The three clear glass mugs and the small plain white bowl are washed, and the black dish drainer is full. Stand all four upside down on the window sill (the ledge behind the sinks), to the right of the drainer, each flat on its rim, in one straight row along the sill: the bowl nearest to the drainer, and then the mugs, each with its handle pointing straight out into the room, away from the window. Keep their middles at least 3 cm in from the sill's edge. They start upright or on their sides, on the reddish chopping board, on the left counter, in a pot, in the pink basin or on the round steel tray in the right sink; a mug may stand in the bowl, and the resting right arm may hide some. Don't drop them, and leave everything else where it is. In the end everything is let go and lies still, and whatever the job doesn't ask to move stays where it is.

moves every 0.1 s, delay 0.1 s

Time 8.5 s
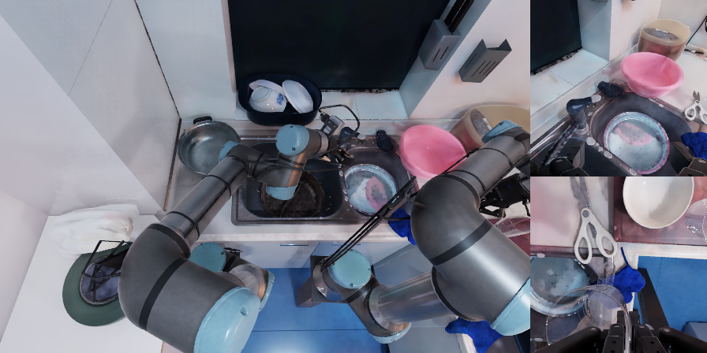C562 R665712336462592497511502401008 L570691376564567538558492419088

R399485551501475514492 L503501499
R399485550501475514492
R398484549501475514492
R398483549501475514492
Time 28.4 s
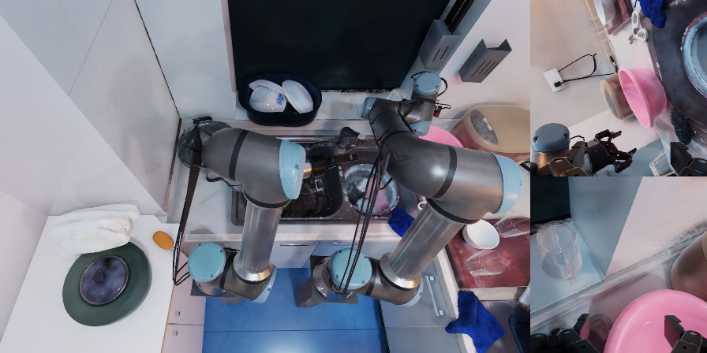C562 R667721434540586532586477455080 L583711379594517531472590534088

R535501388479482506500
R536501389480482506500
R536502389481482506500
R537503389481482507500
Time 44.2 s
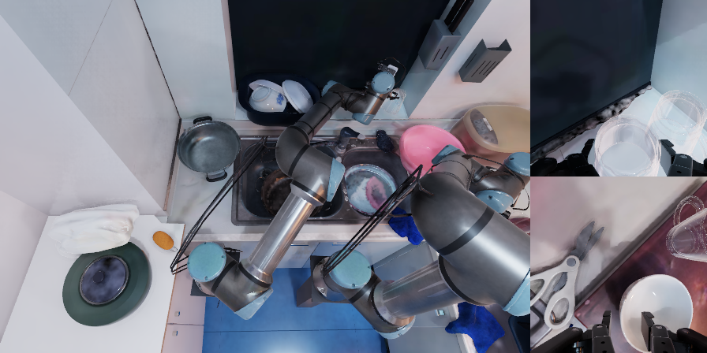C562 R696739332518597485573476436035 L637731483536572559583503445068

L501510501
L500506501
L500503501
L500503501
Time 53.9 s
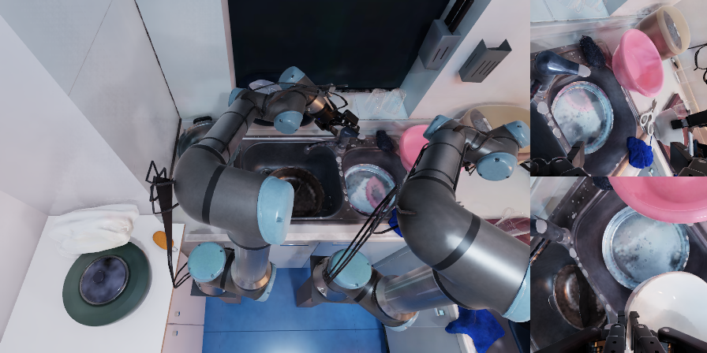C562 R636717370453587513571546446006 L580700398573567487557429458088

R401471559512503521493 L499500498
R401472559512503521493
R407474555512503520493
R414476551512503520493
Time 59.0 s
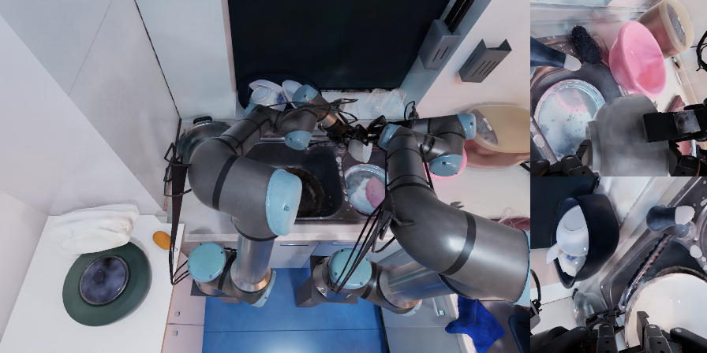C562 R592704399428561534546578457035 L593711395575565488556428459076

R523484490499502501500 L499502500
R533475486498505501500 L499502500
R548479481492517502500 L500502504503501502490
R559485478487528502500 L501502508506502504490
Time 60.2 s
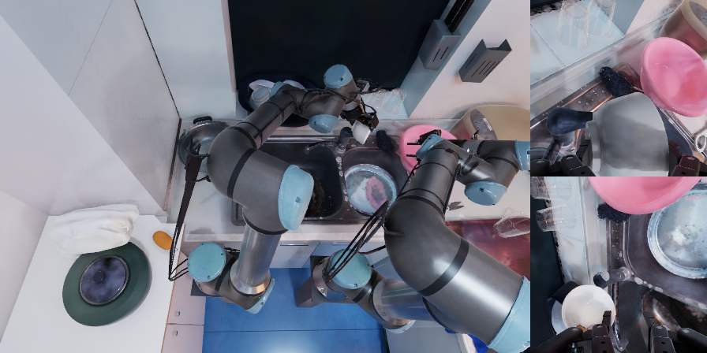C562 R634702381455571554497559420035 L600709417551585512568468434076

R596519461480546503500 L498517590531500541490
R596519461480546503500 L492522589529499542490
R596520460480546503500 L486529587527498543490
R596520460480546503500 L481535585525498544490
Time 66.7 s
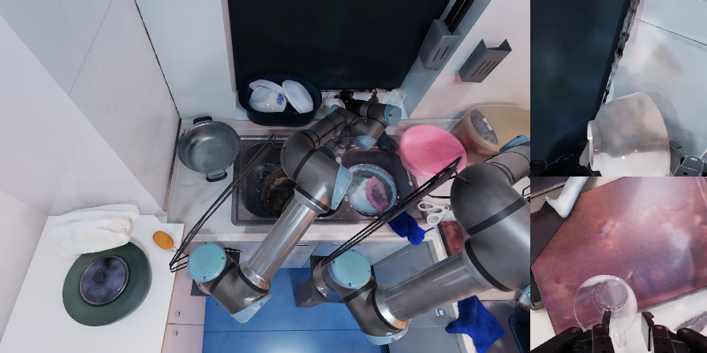C562 R733733334507600495405508531035 L588743476455556569531583453080

R493534498499507500500 L502498497
R496533498499504500500 L505498493
R498532498 L507498490
R499525498 L509499487
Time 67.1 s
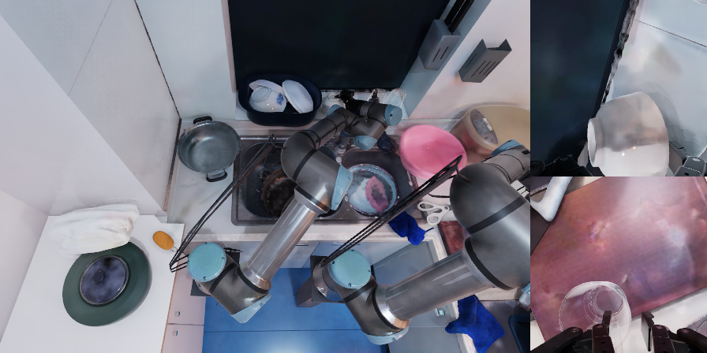C562 R731741334507600494408509537035 L589743475455556569531583453081

R500519499 L510499485
R500512499 L510499486
R500508499 L509499487
R500505499 L506499490
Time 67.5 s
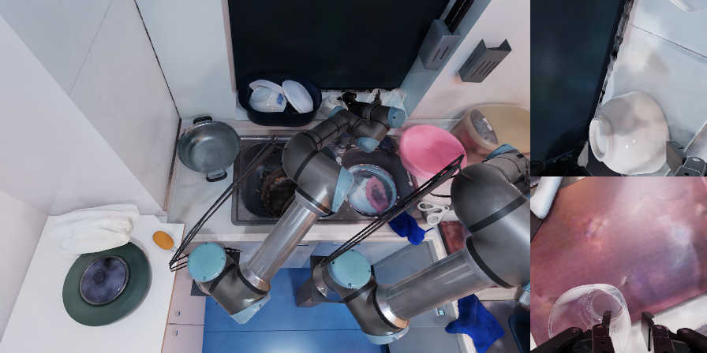C562 R731745334507600494408509537035 L591743471455556569531583453081

R500504499 L504499492
R500503499 L502499495
R500502499 L501499497
L501499498
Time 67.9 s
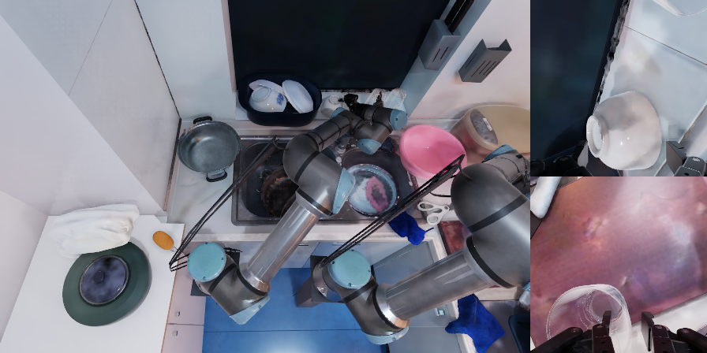C562 R731745333507600494408509537035 L592743470455556569531583453081

hold
hold
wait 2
R499499500500500500464 L501494498500499499507
R499499500500500500464 L503489495500499498507
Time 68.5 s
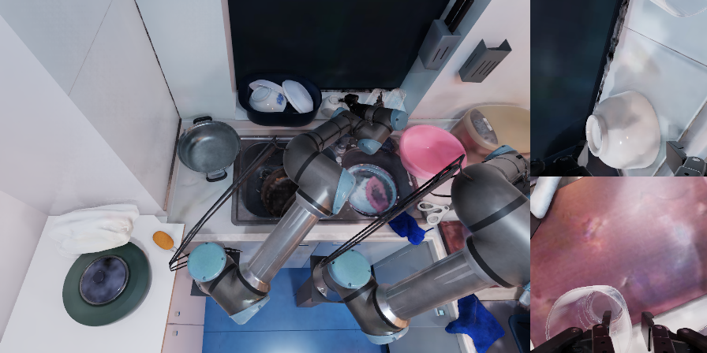C562 R731746333507600493408509537035 L592743469455556569531583453081

R500499500500500500464 L503483489499494490507
L504479484498489482507
R500499501500500499471 L501475473496482471500
R500499501500500499486 L499472464494476463500
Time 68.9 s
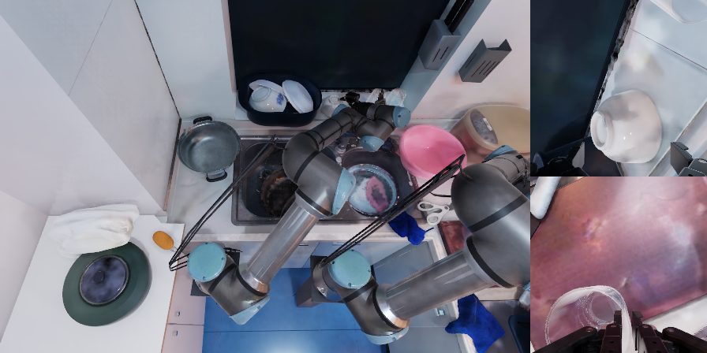C562 R731746333506600493408509537010 L593739467456560567538580454088

R500492501500500499493 L496470455493472457500
R500485501500500500493 L494469449492470454500
R495474503504496503493 L492468444491469452500
R491464506507492507493 L491468441491468451500
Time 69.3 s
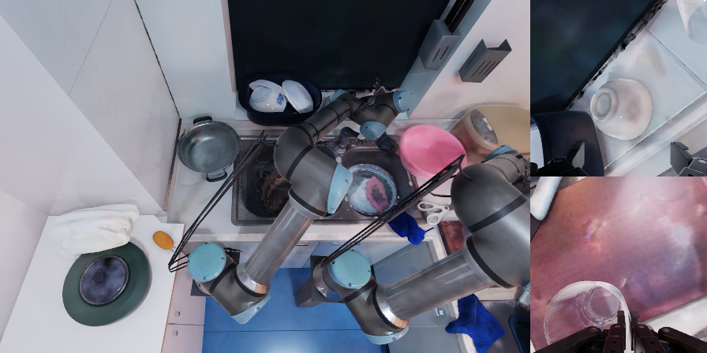C562 R730744333506600493408509538007 L592731456468579552575555463088

R474461513514484515493 L490467439490468450500
R459461518519478522493 L490467437490468450500
R442463525523473527493 L489467437490469449500
R430465529525471530493 L489467436490469449500
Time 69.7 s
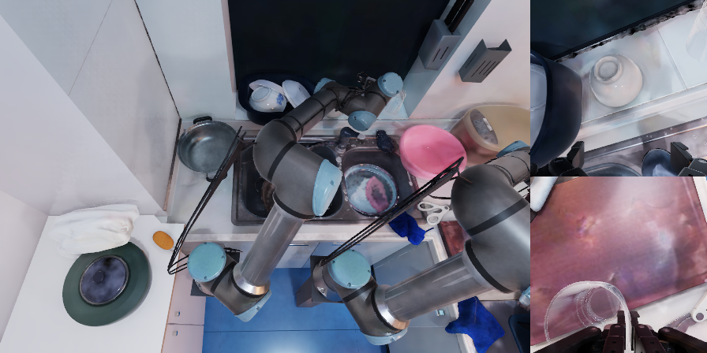C562 R725737336496600503404495527007 L589724443489591540596521480088

R421466533525470530493 L489467436490469449500
R415467535525471530493 L488467436490469450500
R411467536524471530493 L488467436490469450500
R409468537523472530493 L487467436490469450500
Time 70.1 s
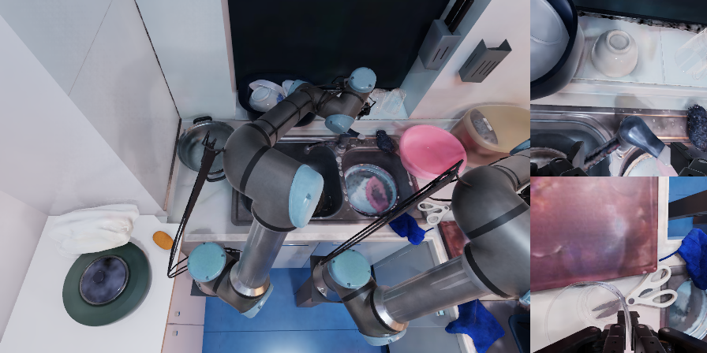C562 R705729345465592520406465496007 L585715426522592531596473509088

R407468538522473530493 L487467437490469450500
R406469538521474530493 L486467437490470450500
R405469538521475529493 L486468439490470451500
R405470538520475529493 L486468439490471452500
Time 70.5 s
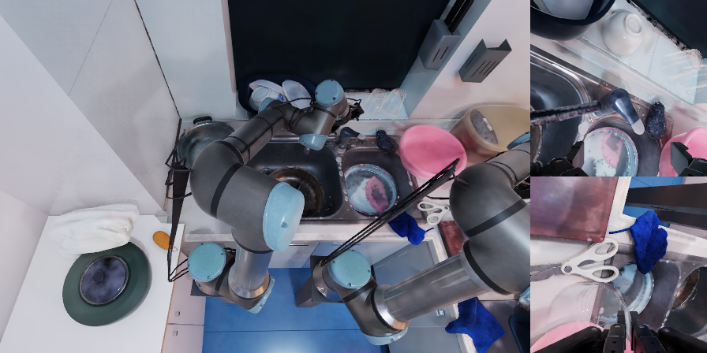C562 R682722354439575525421447468007 L582707411550580533572440536088

R404471538520476529493 L486469441490471452500
R404472538519477529493 L486469443490471453500
R404473538519477529493 L487472448490474457500
R404474537519478529493 L488475453491476460500
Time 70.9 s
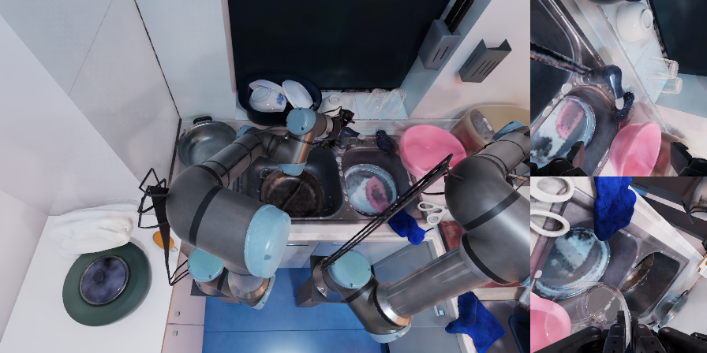C562 R660715364419554522444439444007 L578700398569560541533424556088

R404474537518478529493 L490480463493481468500
R404475537518479529493 L492485472494485475500
R405475537518480529493 L495490482496490484500
R406476536518480528493 L497494490498494490500
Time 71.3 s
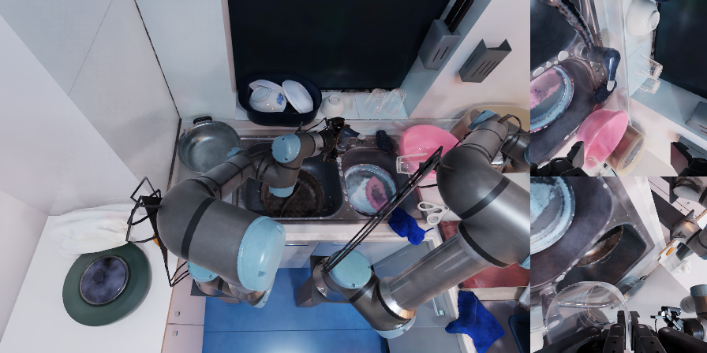C562 R640710373407534514468439428007 L576696390575546548506423564088

R407476536518480528493 L498497495499497495500
R409477535518481528493 L499499498
R417478533517482527493
R424480530516483525493
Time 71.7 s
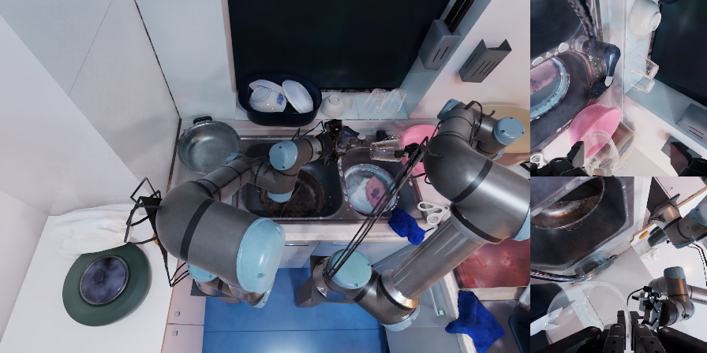C562 R615704383400507499498449414007 L575694388576542550499424565088

R441484523513487521493
R455488518510490516493
R471492511506493511493
R483495507504496507493
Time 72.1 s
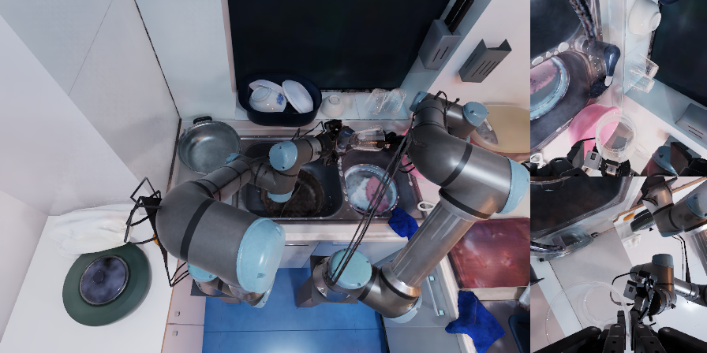C562 R602700389401492488515459410007 L575694388576542550498424565088

R491497504502498504493
R495499502
R498499501
hold
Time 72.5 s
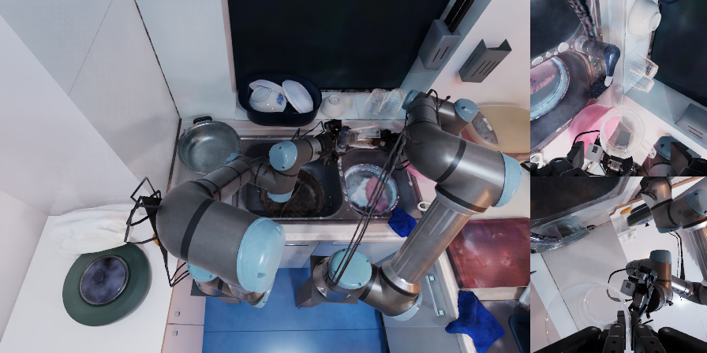C562 R600699390402489486517461410007 L575694388576542550498424565088

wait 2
L502502501
L505504503
L511508507499501499500
L516511511
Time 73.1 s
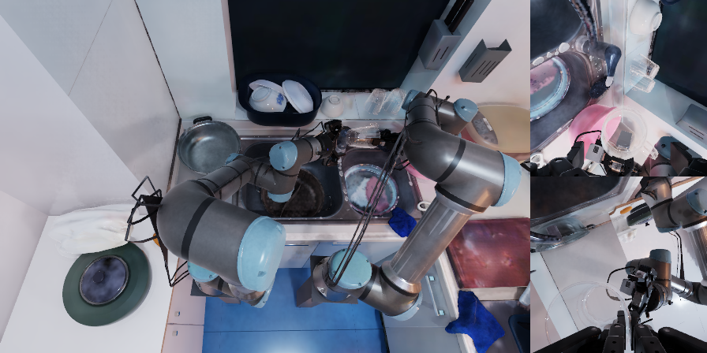C562 R600699390402488486518461409007 L575695389576542550499424565088

L522514515
L526516518499500499500
L527516519
L527515519
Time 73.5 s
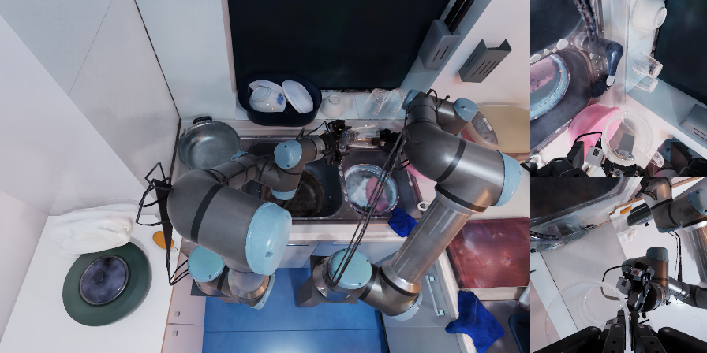C562 R600699390402488486518462409007 L581699392576542549498425566088

L524512517
L520510514
L515507511
L511505508
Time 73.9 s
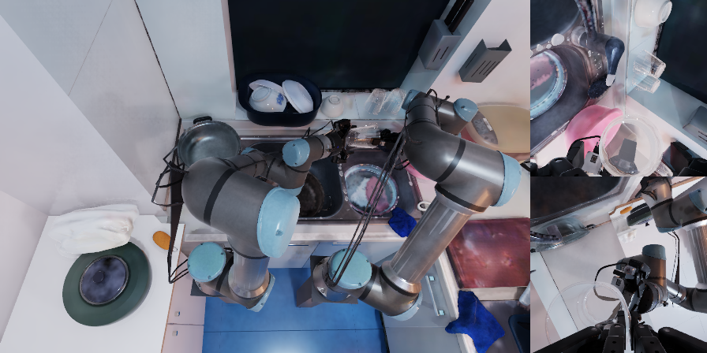C562 R600699390402488486518462409007 L586702396576542549498425566088

L507503505
L505501503
L503500502
L502499501
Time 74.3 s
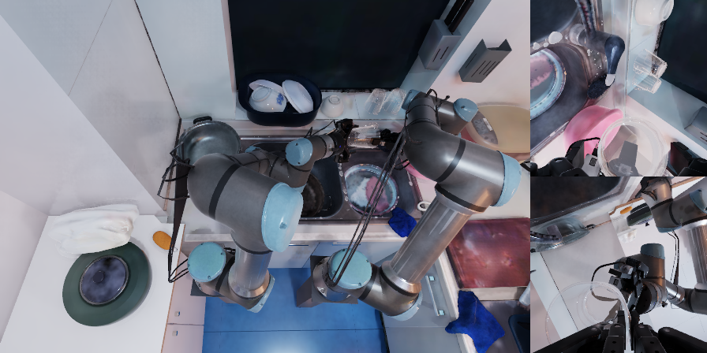C562 R600699390402488486518462409007 L588703397576542549498425566088

hold
hold
hold
L500499500500500500460
L500500500500500500460
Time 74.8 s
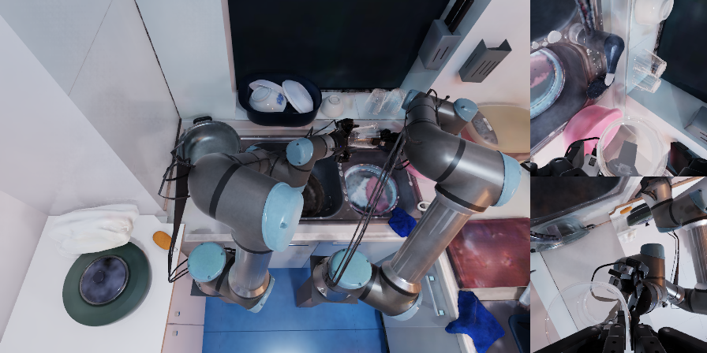C562 R600699390402488486518462409007 L588703397576542549498425566088

L499500500500500500460
hold
L499501500499501500460
L500502499499501500460
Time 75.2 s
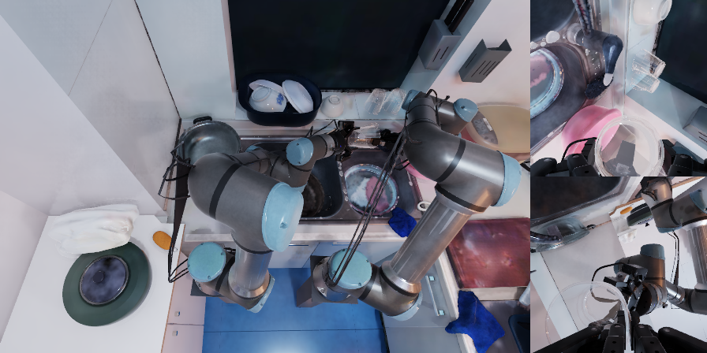C562 R600699390402489486518462409007 L588703397576541550498425566068

L500502499499501500460
L500501499499500500460
hold
hold
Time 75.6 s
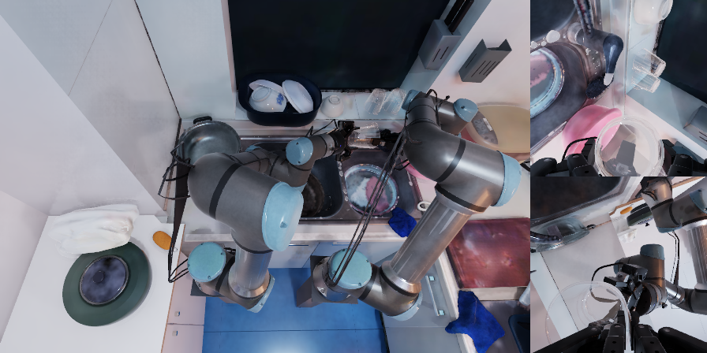C562 R600699390402489486517462409007 L588703397576542549498425566068

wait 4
R500500500500500500540
R500500500500500500540
R500500500500500500540
R500500500500500500540 L499501499
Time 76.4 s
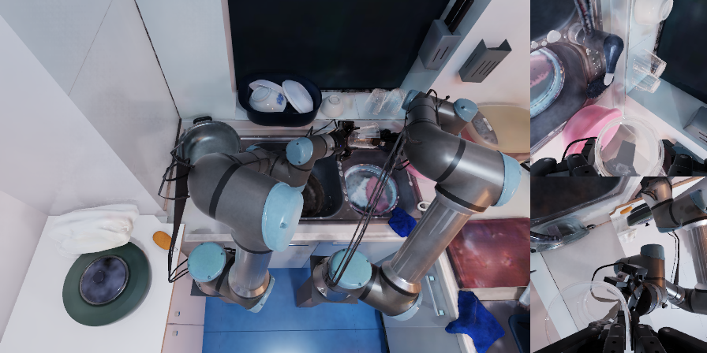C562 R600699390402488486518461409010 L588703397576542549498426567068

R506501501500500500540
R513502503500500499540
R530503505502500497540
R545503508504500494540
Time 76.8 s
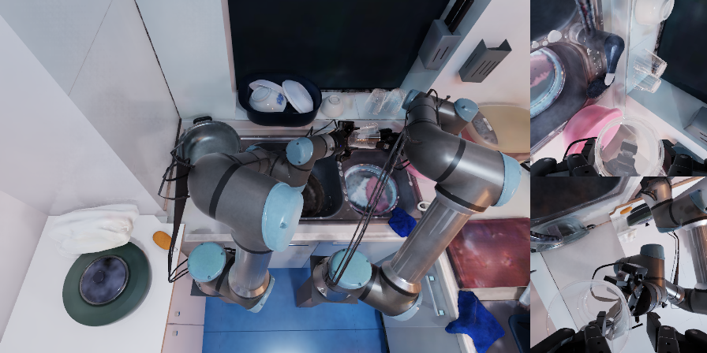C562 R601699390402489486518462409048 L588703397576542549498426567068

R554493508504501492538 L499501503502502503490
R559483508505502490528 L500502507503503506490
R550480506501502494514 L496503517506506513490
R539480504498502498500 L493503527509509520490
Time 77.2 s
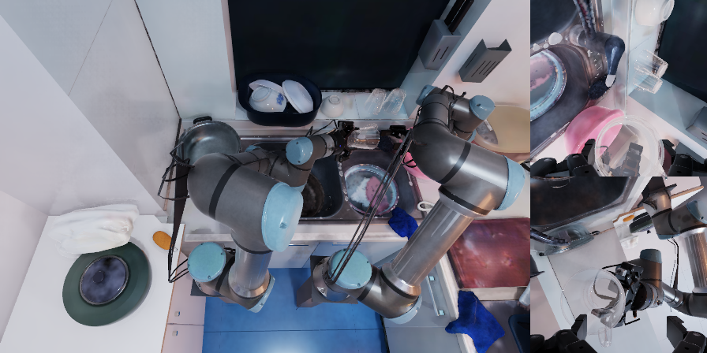C562 R612698392401495486515463408086 L588704397576543549500425566068

R525486502497501500500 L488502539512514527490
R515491501497501501500 L484502548513518533490
R508495501 L485500556514523536490
R504498500 L486499562514526538490
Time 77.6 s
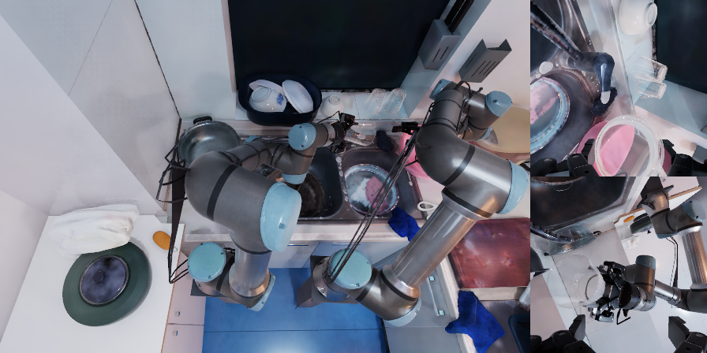C562 R620694392401496488513461409087 L585705407570555545526421556068

R503499500 L492499566514529538490
L496500569514532538490
L503501572514534536490
L508501574513535535490
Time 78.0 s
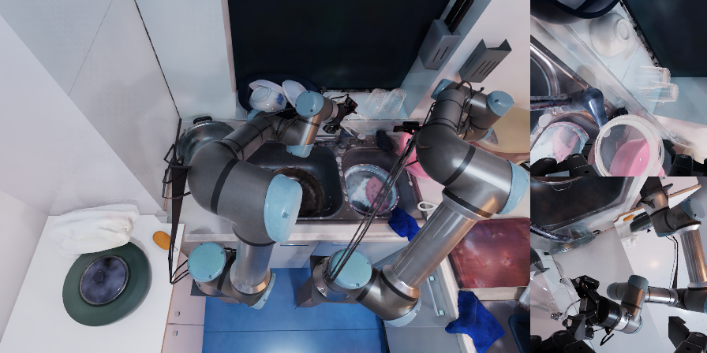C562 R620694392401495488513461409087 L584704421562569538557428538068

L514503576513537534490
L519504577513538533490
L526507577514539531490
L530509578514540530490
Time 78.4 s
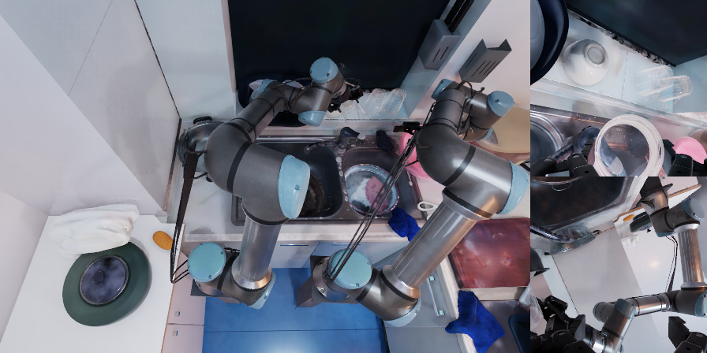C562 R620694392401495488513461409087 L588705439551581531583445509068

L534514577515540528490
L537517576515540527490
L540524574516540525490
L543529572516539524490
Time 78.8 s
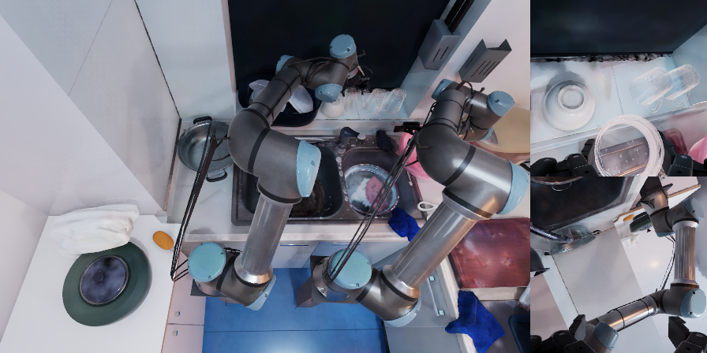C562 R621694392401495488513461409087 L596707458540588527590466474068

L542538566516538522490
L541546561516536520490
L535554548514530516490
L529559538511524512490
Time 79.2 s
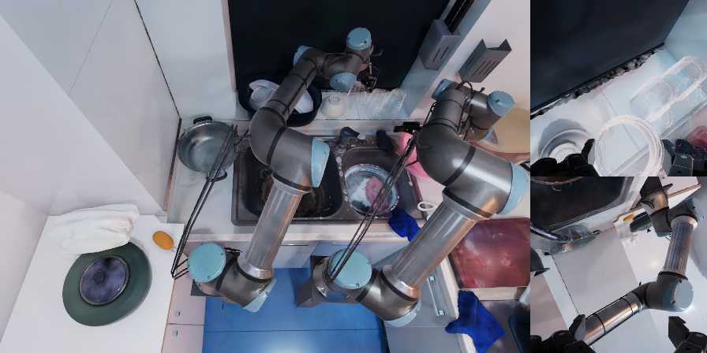C562 R621694392401495488513461409087 L608717476532590528579491440068

L520557525507516508490
L513553515504509505490
L508541509503505503490
L504532504502502501490
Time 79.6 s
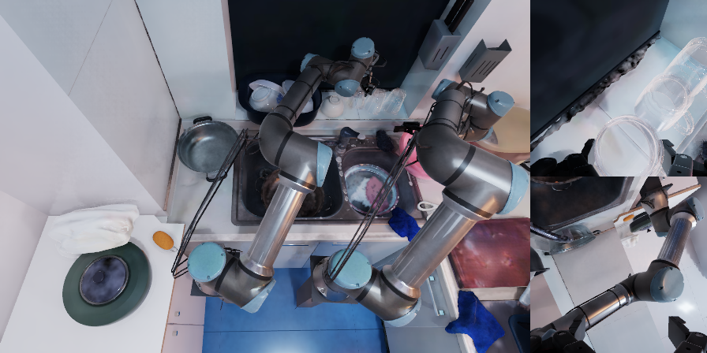C562 R621694392401495488513461409087 L612730481530591529571499430068

L503521502
L502515500
L501509500
L501506500
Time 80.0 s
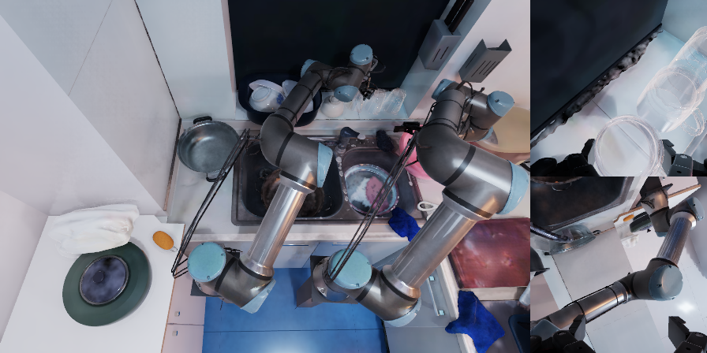C562 R621694392401495488513461409087 L613734482530590530571500429068

L501504500
L501503500
L501503500
L501503500
L501503500
L501502500
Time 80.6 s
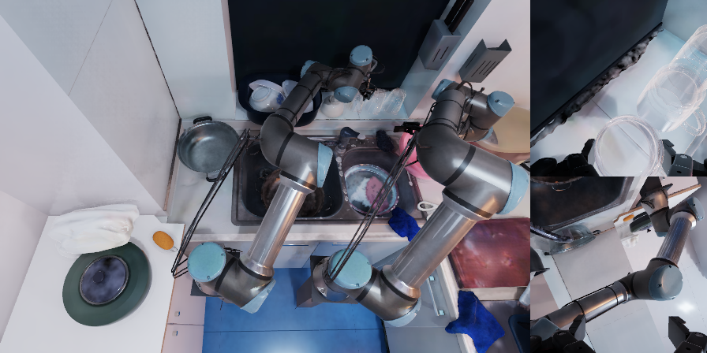C562 R621694392401495488513461409087 L613735482530590530571500429068

hold
hold
hold
hold
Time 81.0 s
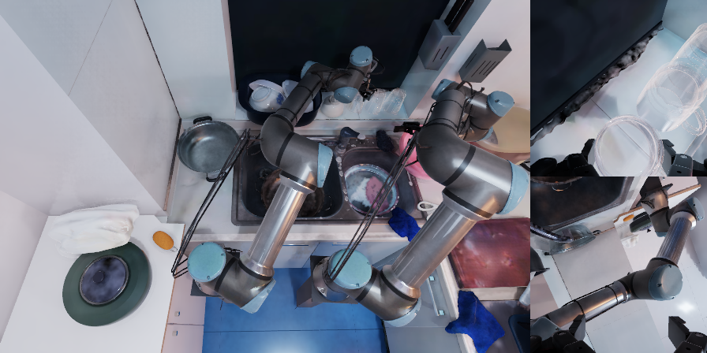C562 R621694392401495488513461409087 L613735482530590530571500429068

hold
L500500500
L500501500
L500503500
L500504500
L500505500
L499506499
L499506499
L499505499
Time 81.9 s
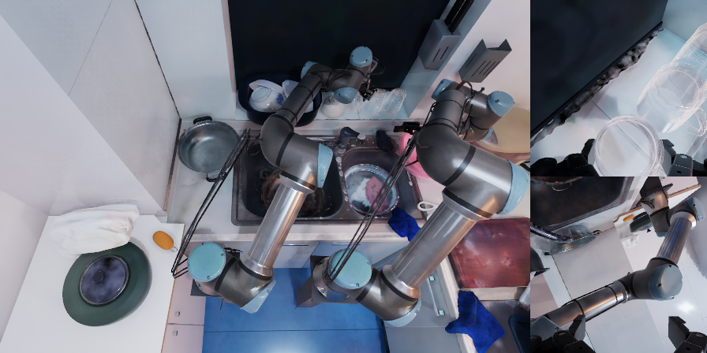C562 R621694392401495488513461409087 L613736482530590531571500429068

L499505499
L500504500
L500505500
L500505500
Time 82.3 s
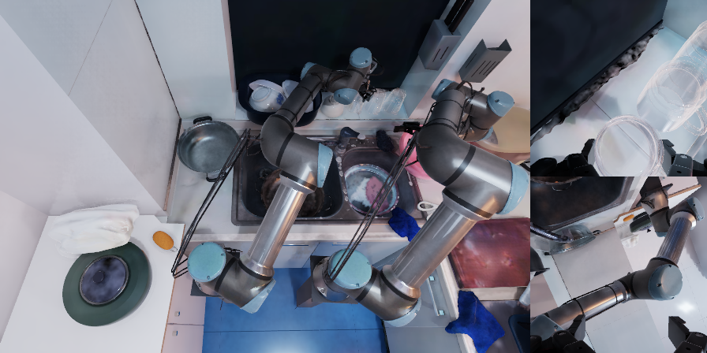C562 R621694392401495488513461409087 L613737482530590531571500429068

L500506500
L500505499
L499506499
L499505499
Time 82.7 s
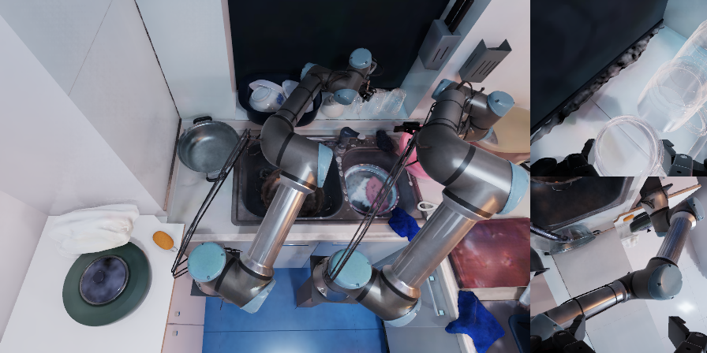C562 R621694392401495488513461409087 L613737482530590531571500429068

L499505499
L499505499
L500500500
hold
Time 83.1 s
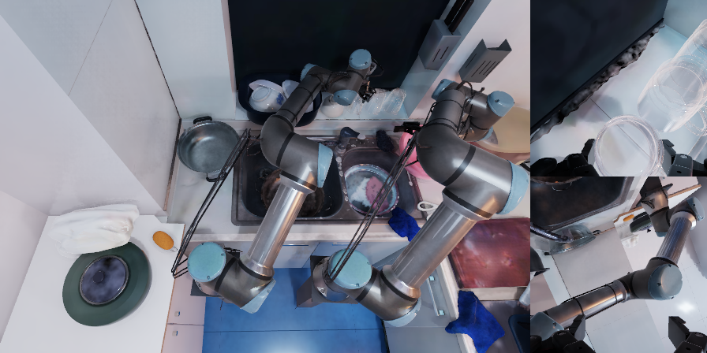C562 R621694392401495488513461409087 L613738482531590531571500429068

L500499500
hold
hold
L500499500500500500514
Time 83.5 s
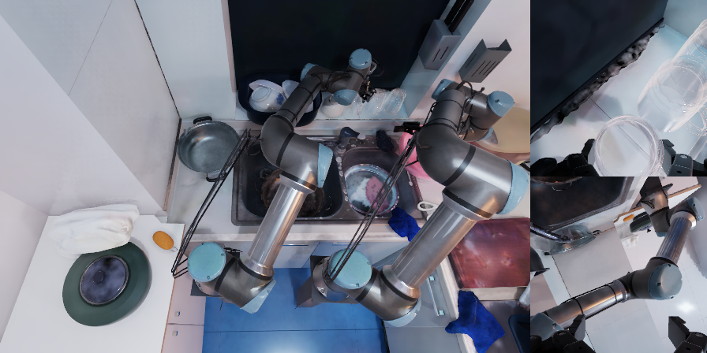C562 R621694392401495488513461409087 L613738482530590531571500429068

L500500499500500500513
L500500499500500500513
L500501499500500500513
L498495498500500500509
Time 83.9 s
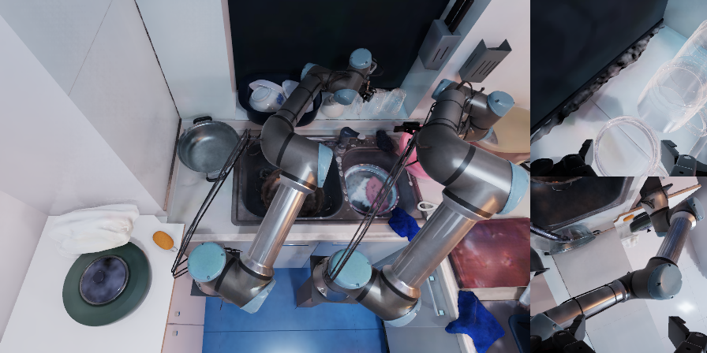C562 R621694392401495488513461409087 L613738482530590531571500429076

L497489497
L494473494
L491458491500499499500
L487442486499494496500
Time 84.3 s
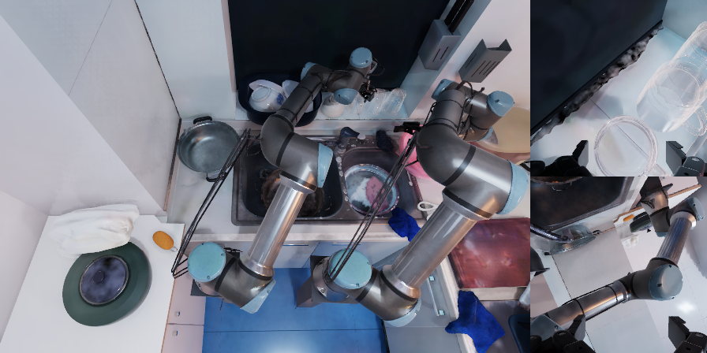C562 R621694392401495488513461409087 L613734481530590531571500429081

L484429483497490493500
L483426482498493495500
L483427481499498499500
L486442484501503502500
